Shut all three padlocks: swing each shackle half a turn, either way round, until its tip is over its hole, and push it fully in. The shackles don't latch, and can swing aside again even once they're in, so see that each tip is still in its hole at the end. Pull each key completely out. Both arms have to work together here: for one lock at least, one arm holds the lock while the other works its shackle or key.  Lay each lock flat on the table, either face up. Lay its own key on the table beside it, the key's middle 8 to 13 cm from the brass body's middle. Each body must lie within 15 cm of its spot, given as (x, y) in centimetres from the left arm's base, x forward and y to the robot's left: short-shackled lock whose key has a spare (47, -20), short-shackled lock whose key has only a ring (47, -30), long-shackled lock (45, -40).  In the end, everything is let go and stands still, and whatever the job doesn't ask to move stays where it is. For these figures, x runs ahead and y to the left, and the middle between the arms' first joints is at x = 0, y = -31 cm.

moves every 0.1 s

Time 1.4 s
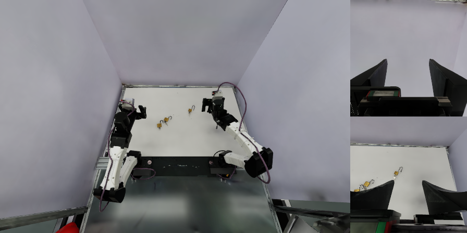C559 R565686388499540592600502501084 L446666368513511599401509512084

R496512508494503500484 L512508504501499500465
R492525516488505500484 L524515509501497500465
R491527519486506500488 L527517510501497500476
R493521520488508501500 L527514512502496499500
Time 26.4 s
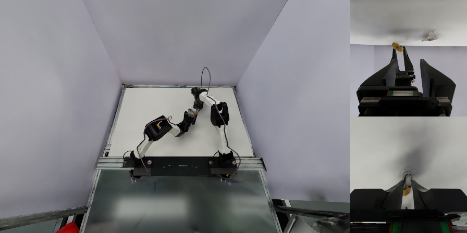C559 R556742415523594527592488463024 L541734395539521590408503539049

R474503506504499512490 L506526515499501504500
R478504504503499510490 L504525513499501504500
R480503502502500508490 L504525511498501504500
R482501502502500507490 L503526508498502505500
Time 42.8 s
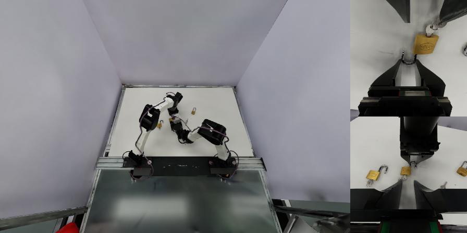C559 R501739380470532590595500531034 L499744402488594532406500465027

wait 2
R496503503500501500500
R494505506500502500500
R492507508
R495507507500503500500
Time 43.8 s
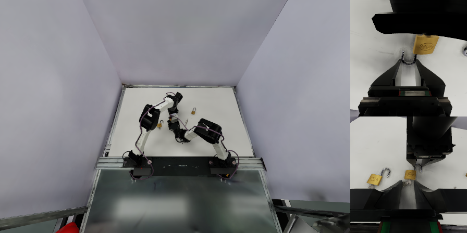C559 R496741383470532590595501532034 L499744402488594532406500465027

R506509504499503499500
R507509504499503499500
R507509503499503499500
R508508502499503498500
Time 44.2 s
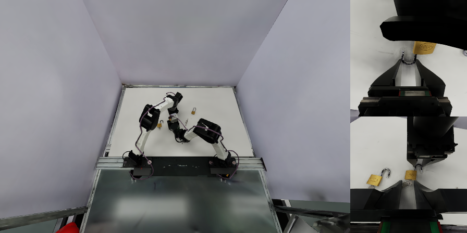C559 R496742383470531590595501531034 L499744402488594533406500465027

R508507502499503498500
R508504502499503499500
R508504502499503499500
R508504502499503499500
R507504501499503499500
R506504500
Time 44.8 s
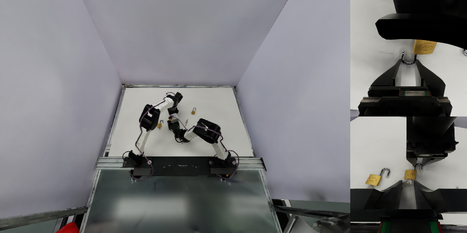C559 R496742383470532590595501531034 L499744402488594533406500465027

R505504500
R505504500
R505504500
R504504500
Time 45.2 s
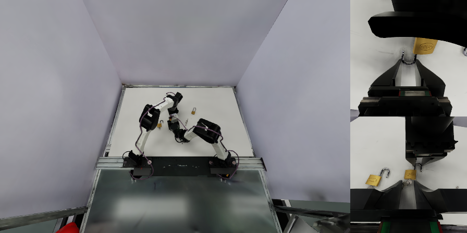C559 R496742383471532590595502530034 L499744402488594533406500465027

R504504500
R504504499
R503503500
R503504499
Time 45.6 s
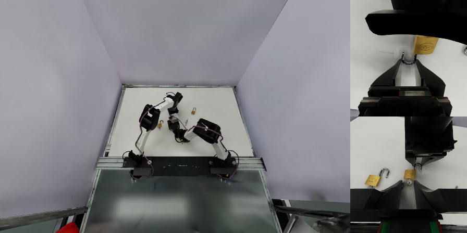C559 R496742383472532591596502529034 L499744402488594533406500465027

R503504499
R502503499
R502503499
R502503499
R502503499
R502503499
R502503499
R502503499
R502503499
R503500500500500499467
R505498501500500499467
R505498501500500498474
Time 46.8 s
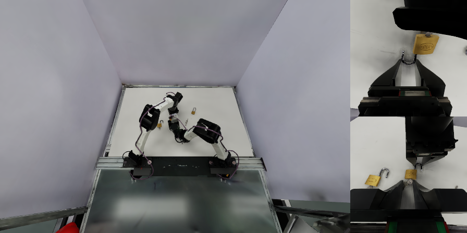C559 R496742383472532591596502529028 L499744403489594533406501465027

R505499501500500498474
R505498501500500498474
R505498501
R505498501
R505498501
R504497501
R504497502
R503497502 L498500500
R502497502 L498501500
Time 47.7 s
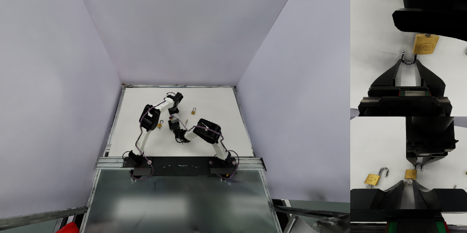C559 R497742383472532590596501530028 L500744402490594533406502466027

R501497502 L498501500
R501498502 L497501500
R501497502 L497501500
R500498502 L497500500
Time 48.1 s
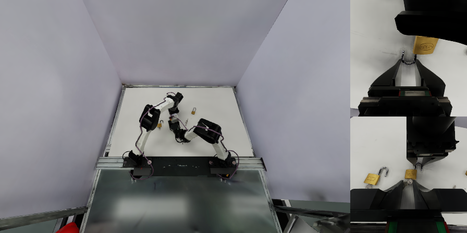C559 R497742383472532590595500530028 L500744402490594533406502466027

R501498502 L497500500
R501498502 L497500500
R501498502 L498501500
R501499502 L497500500
R501499502 L498500500
R501499502 L498501500
L498500500
L498500500
L498500500
R500499499 L498501499
R499499497 L497501499
R501497492 L497501499
R503495486500502501490 L497501499
R507492477 L497501499
R509489470501503502490 L496501500
R510490464501503502490 L494500504
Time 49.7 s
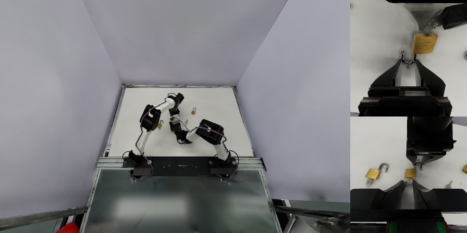C559 R500742378471534589595499531027 L502744400490595530405501468027

R510491462502504502490 L492499509503498501490
R507494468502504503490 L506494516506497494490
R498495473502501506487 L525489520508497486490
R484492479502497510487 L540486519509498481490
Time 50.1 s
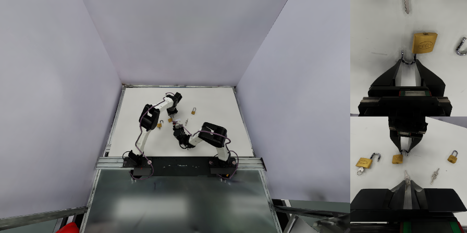C559 R508742371480535592597491524014 L496745402485594531406497465026

R479494481501495510487 L554482520510499477490
R477496484500494510490 L561480520511500474490
R476497485499493510490 L565478520511500473490
R476498485499493510490 L562479516510500474490
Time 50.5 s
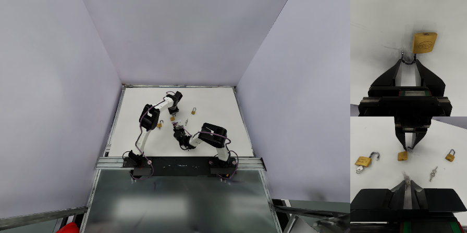C559 R509742370481534592597491523014 L501743405493593535407506465026

R475498485499493510490 L560478514509500475490
R475498485499493510490 L557478513508500476490
R475498486499493510490 L554478512508500477490
R475498486499493510490 L552478512508501478490
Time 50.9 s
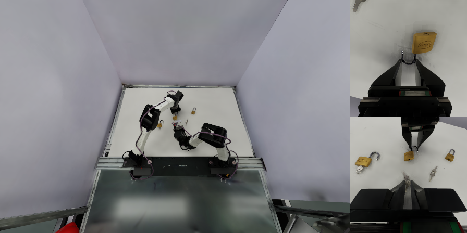C559 R509742370482533592597491522014 L506742407499593538407514465026

R475498486499493510490 L551479511507501478490
R475498486499493510490 L550479510507501479490
R476498488499493509490 L550479510507501479490
R480497492499494508490 L549479509507501480490
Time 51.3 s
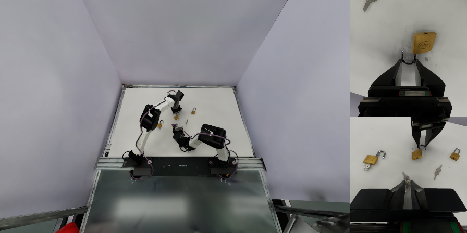C559 R506743367477533592596495526014 L509742408503592539408518465026

R487497497499496506490 L547479508506501481490
R491497500500498504490 L544480508506501482490
R494497501 L541480507506501482490
R497497501 L540480507506501483490
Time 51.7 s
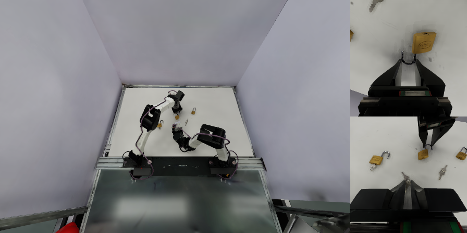C559 R504743366473533591596499529014 L511741408505592540408520465026

R498497501 L540481507505501483490
R498497501 L539481505505501483490
R499497502 L536482505505502485490
R499497502 L528483506505502487490
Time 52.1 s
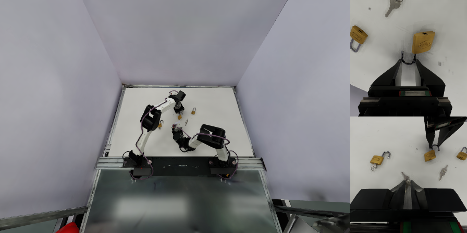C559 R503743366473533591596500529014 L516740408511591541410527466026

R499497502 L519485507504501491490
R499497502 L509488507503500494490
R500498502 L503490506502500497490
L499492504
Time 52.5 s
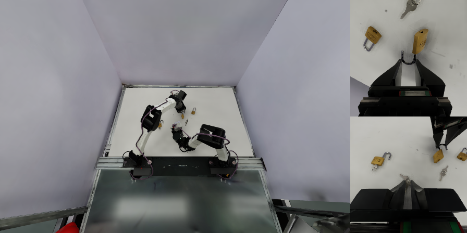C559 R503742366473532591596500529014 L521738409518588543412534467026

L497494503
L497495502
L497496501
L498496501
L498497500
L499497499
L499498499
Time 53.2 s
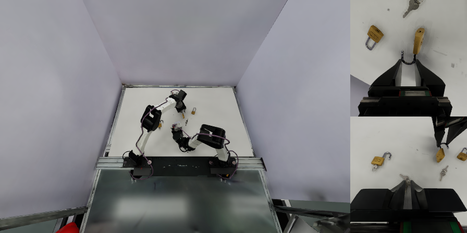C559 R503742366473532591596500529014 L521737409519588543412535467026

L498498499
L499498499
L499498499
L499498499
L499498499
hold
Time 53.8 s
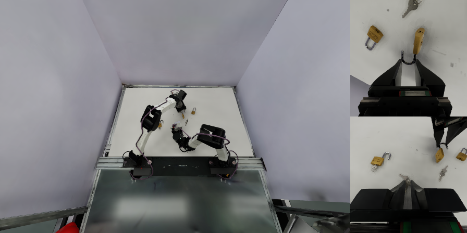C559 R503742366473532591596500528014 L521737409519588543412535468026

hold
hold
L499503499
L499503499
L499503499
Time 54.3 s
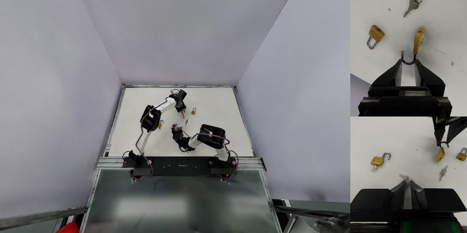C559 R503742366473532591596500528014 L521736409519588544412535468026

R500500500499500500540 L491506497498500504490
R500500500499500500540 L483509494497499508490
R500500499500499500539 L475511491496499512490
R499500499500499500507 L469512491496499514490
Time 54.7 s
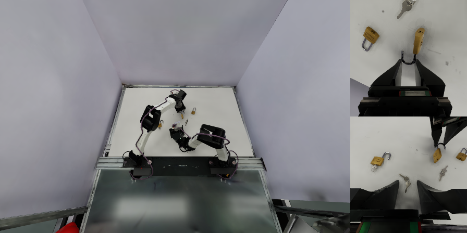C559 R503742366473532591596500528054 L519737408515590542410530468026

R498494507501498500500 L466512491495499516490
R498489515502497500500 L465511491495499516490
R497486526505496502500 L465511491495499516490
R496482536507496506500 L467509492496499515490
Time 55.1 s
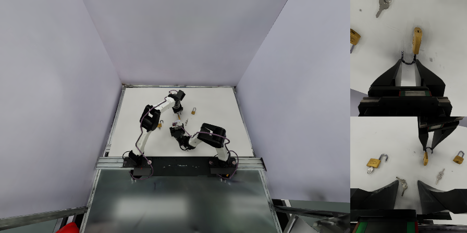C559 R505741371474531592596497528056 L511739406505592538408519467026

R493484528507496507500 L473508493497499512490
R493494524505496505500 L474511493497499512490
R493500520504496503500 L474513492496499512490
R493502519503496502500 L474514491496499512490
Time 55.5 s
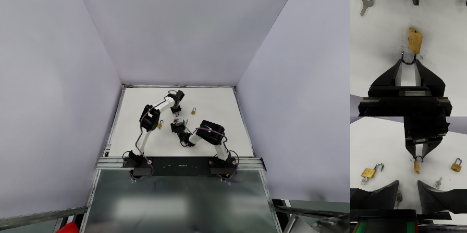C559 R506740379474526593596499528056 L507740405499593537406512467026

R493502519502496502500 L474515490496499511490
R492500517502497502500 L476517489495499510490
R489499514502496503500 L478517489495499510490
R489499510501496503500 L481514490496499508490
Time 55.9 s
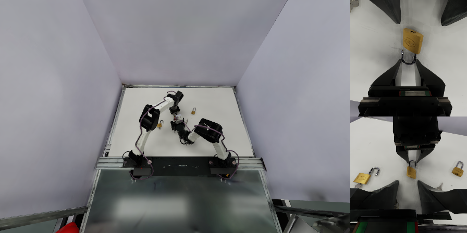C559 R505741384474525593596498527056 L503741404495593535406507467026

R491500509501497502500 L484513491497499507490
R492500509501497502500 L485513491497499507490
R492501509501498502500 L487510494497499506490
R492503509500498502500 L489508495498499505490
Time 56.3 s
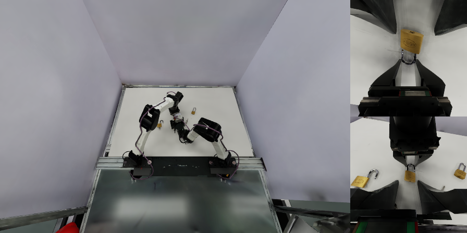C559 R504742387474525593596499527056 L502742403493594534406505467026

R493502507500498502500 L489508495498499505490
R493500504500497502500 L489508496498499505490
R495500501500497502500 L490507495498499505490
R495501500500497501500 L492507496498499504490
